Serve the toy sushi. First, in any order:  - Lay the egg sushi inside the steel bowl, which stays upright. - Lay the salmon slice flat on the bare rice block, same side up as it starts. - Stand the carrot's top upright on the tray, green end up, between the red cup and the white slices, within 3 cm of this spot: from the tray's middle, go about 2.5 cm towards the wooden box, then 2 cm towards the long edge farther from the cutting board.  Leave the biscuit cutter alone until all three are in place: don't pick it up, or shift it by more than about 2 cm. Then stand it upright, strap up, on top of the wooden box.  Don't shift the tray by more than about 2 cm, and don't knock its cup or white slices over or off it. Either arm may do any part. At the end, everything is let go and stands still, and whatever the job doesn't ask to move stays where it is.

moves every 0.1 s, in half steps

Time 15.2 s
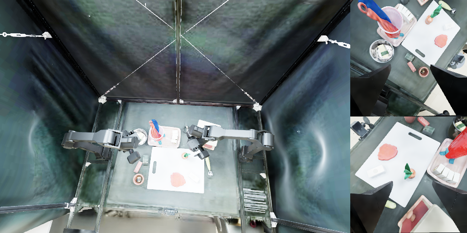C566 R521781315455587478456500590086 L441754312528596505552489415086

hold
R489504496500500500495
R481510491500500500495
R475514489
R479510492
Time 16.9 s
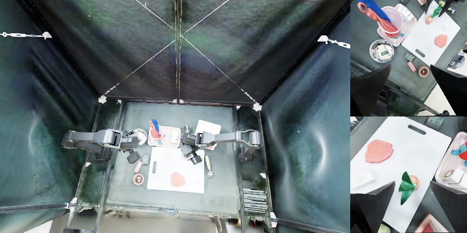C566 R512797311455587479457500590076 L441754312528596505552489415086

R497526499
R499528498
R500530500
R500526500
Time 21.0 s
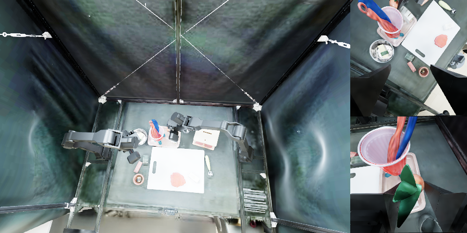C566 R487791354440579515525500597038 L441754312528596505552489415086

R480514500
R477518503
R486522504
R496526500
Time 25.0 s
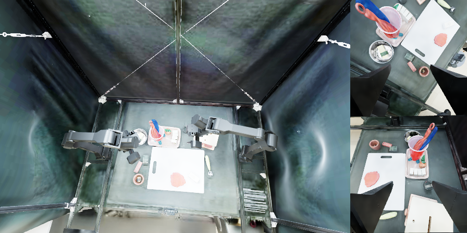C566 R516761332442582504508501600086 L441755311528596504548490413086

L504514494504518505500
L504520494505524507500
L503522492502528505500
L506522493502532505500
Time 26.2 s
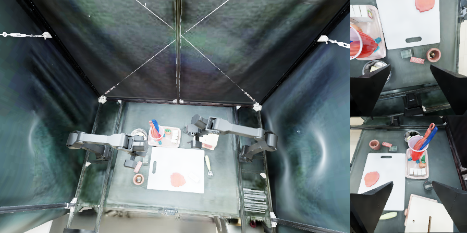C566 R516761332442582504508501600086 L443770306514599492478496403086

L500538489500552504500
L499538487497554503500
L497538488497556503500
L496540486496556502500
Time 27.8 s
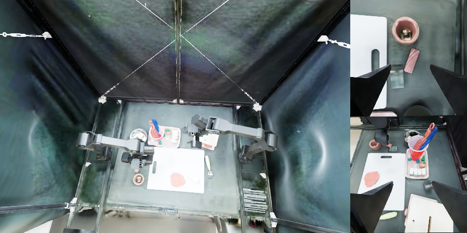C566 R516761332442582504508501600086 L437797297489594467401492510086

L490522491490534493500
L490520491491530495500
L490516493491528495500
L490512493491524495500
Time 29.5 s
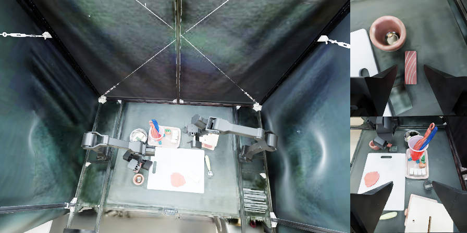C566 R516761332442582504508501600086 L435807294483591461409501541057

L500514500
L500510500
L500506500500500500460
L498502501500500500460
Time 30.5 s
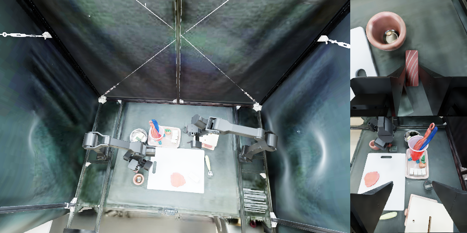C566 R516761332442582504508501600086 L435808294484591461409501541023

L485458500500498500490
L518434496502486499490
L553420492504478498490
L544446491502484499490
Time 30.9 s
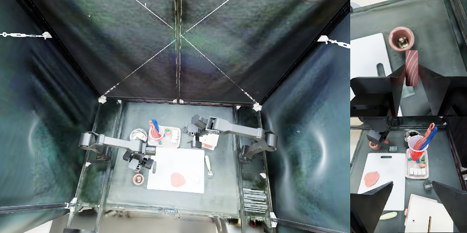C566 R516761332442582504508501600086 L440796293487591461405501533023

L514482496
hold
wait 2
L504500500502498499490
L515498500502494499490
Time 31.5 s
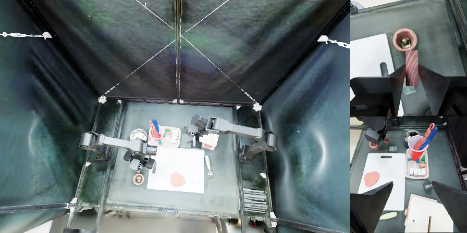C566 R516761332442582504508501600086 L441795293488592462405500531023

L530498498504488498490
L547496497504482498490
L560496498504476500490
L573494496506470499490
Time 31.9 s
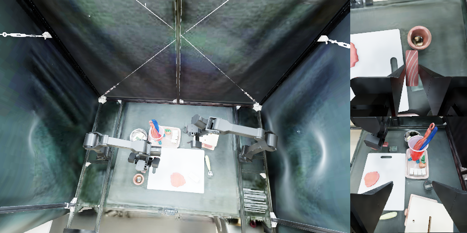C566 R516761332442582504508501600086 L449794293492593463402500521023

L583494494505466498490
L590494491505462496490
L596494490503458497490
L602494488501454497490
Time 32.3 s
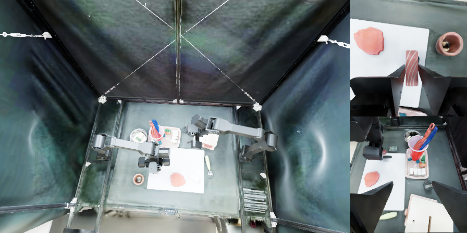C566 R516761332442582504508501600086 L466794291503594467400501495023

L605494486498452496490
L607496485498452495490
L606496484495452493490
L603498481493452494490
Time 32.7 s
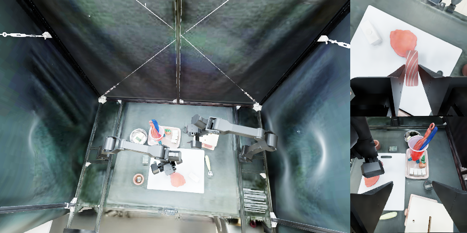C566 R516761332442582504508501600086 L490794288519593470409505459023

L599498481490452493490
L594498480490454493490
L587500479489456494490
L579500481487458495490
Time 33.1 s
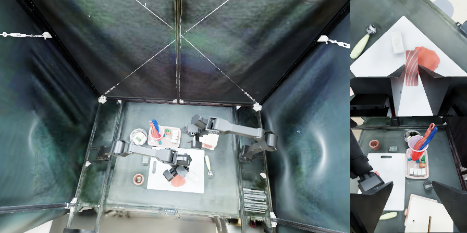C566 R516761332442582504508501600086 L508794284532591472427505432023

L570498480486464493490
L561498484487468495490
L550500485488472497490
L540500487489478496490
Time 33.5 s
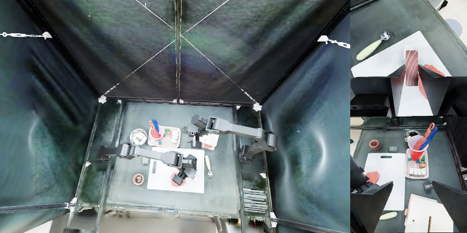C566 R516761332442582504508501600086 L519795281540588473442502419023

L529500492492484497490
L517500495495490498490
L506500499
hold
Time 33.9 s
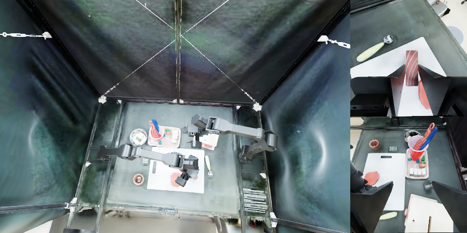C566 R516761332442582504508501600086 L523795279544586473449500414023

hold
hold
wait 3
L508506494
L517514488
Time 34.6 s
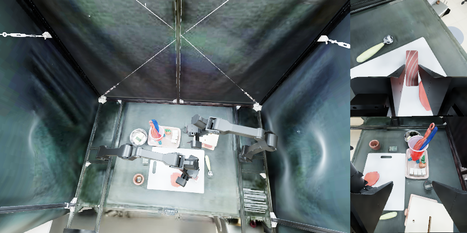C566 R516761332442582504508501600086 L523795279544586473449500414023

L514510492
L510516493
L512520493
L509516496
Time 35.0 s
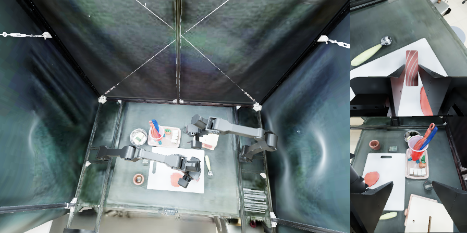C566 R516761332442582504508501600086 L526799278544586473449500414023

L504510498
L502508499
L500506500502500499522
L500502500502500499522
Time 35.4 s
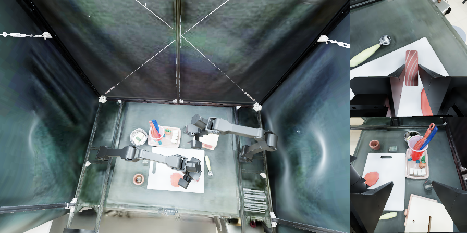C566 R516761332442582504508501600086 L526800277544586474449500414034

L501500502500500500520
hold
hold
hold
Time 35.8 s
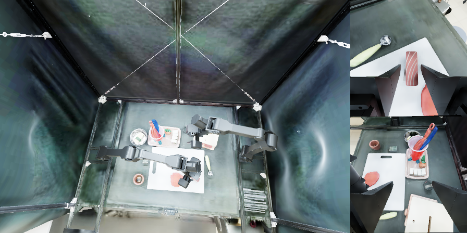C566 R516761332442582504508501600086 L527800278544586474449500414044

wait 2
L490482502500496500507
L479462507500494500507
L457446517500488500512
L441436524499482498507
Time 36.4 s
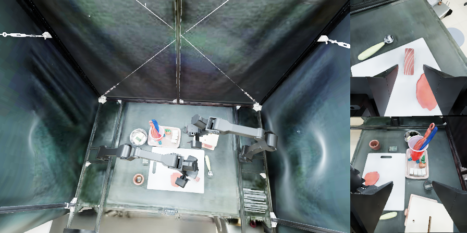C566 R516761332442582504508501600086 L521792279545586476453500411057

L431434528499480498511
L430434529499480498505
L428438530499478498509
L429440527499478498505
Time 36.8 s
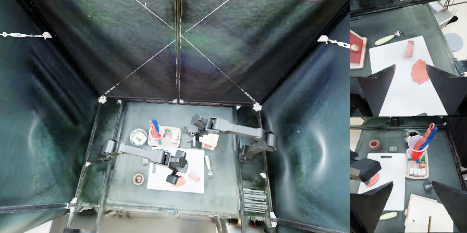C566 R516761332442582504508501600086 L507778285550585483467501406068

L427442528499478498509
L427442528499478498506
L425442529498478496508
L426442530498478496505
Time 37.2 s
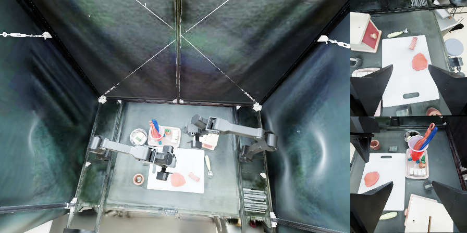C566 R516761332442582504508501600086 L492766291554584491482501402079

L425442529498480495508
L423442529496480495505
L453468518497488499500
L485488506
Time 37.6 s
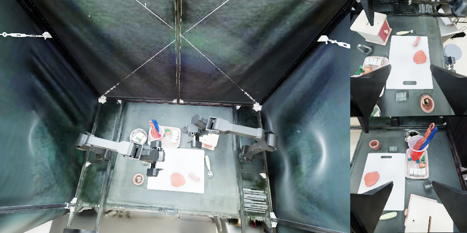C566 R516761332442582504508501600086 L481757295557582495493499400085

hold
hold
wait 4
R498506510500502496500
R494522531499508487500
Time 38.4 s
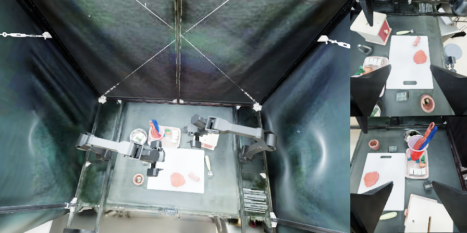C566 R515762333444583504509501600086 L481757295557582495492500400085

R491544554496514476500
R492564576494520467500
R497578587494524461500
R505586590491524460500
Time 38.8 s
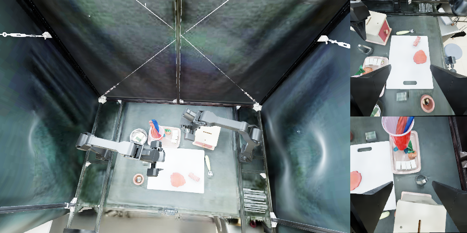C566 R514775348466594507523501597086 L481757295557582495492500400085

R511582580491520465500
R516568565492516471500
R511544539496510480500
R505518515499504492500
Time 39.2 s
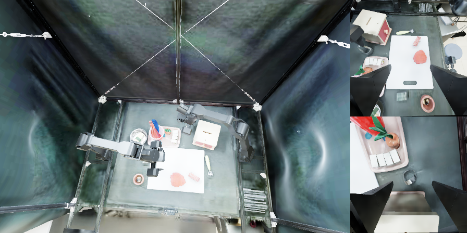C566 R517787359484598506532500595086 L481757295557582495492500400085

hold
hold
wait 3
R499512498
R498524496
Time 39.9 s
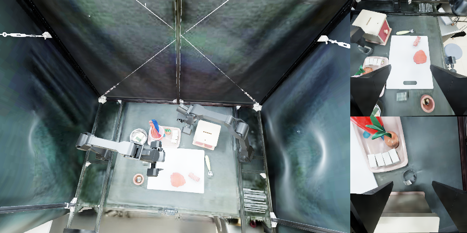C566 R517788359484599506532500595086 L481757295557582495492500400085

R497528497
R497530497500500500495
R497530499500500500495
R497528499
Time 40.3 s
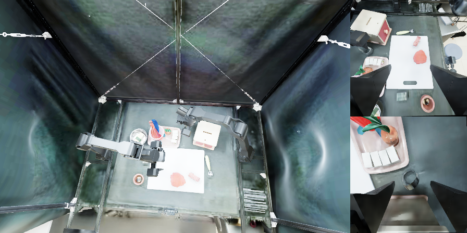C566 R517793359484598506532500595078 L481757295557582495492500400085

R497528499
R497528499
R500530500
R500530500
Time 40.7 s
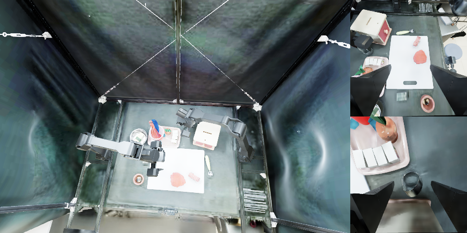C566 R516800358484598506532500595081 L481757295557582495492500400085

R498530501
R498528501
R497518499
R499512498
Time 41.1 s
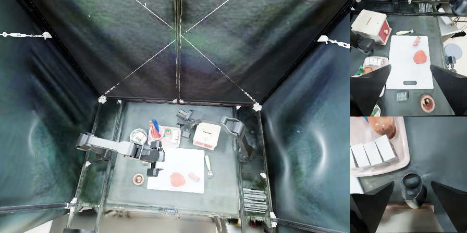C566 R516804358484599506532500595081 L481757295557582495492500400085

R500506500500500500460
R500502500500500500460
R500500500500500500460
R500502500500500500460
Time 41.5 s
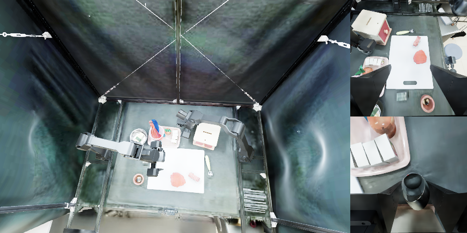C566 R516805358484599506532500595046 L481757295557582495492500400085

R500500500500500500460
R500500500500500500460
R500500500500500500460
R500478500
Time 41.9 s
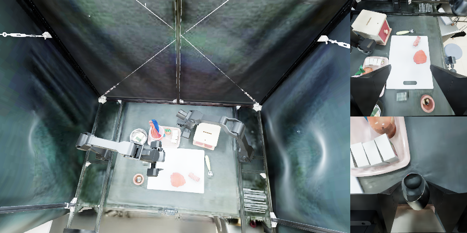C566 R516804358484599506532500595046 L481757295557582495492500400085

R500456500
R500420500
R502400499
R502388499
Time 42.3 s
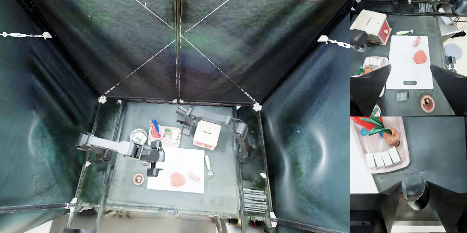C566 R516789358484599505532500595046 L481757295557582495492500400085

R504388498
R502434499
R502478499
hold
